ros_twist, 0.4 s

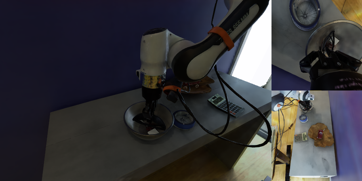R 471 500 38, 0 0 -100, -58 81 0, 26. Camera 138 763 436, 74 -43 -53, -51 -86 -2

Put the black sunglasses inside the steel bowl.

twist: {linear: {x: -0.002, y: -0.002, z: 0.159}, angular: {x: 0.00, y: 0.00, z: 0.00}}
gripper: {position: 0.026}
